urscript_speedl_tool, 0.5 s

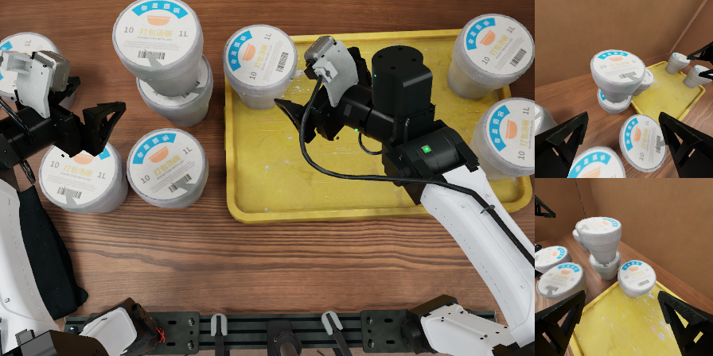R 47 613 345, -67 43 61, 66 -4 75, 94. L -258 602 317, 55 45 70, 83 -16 -54, 94. Camera 897, -1 95 30, 100 1 0

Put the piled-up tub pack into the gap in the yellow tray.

speedl(in_tool([0.064, -0.012, 0.126, 0.38, -0.16, -0.15]), a=5) # right
rq_move(0) # right
speedl(in_tool([0.030, -0.064, 0.042, -0.35, -0.20, 0.26]), a=5) # left
rq_move(0) # left
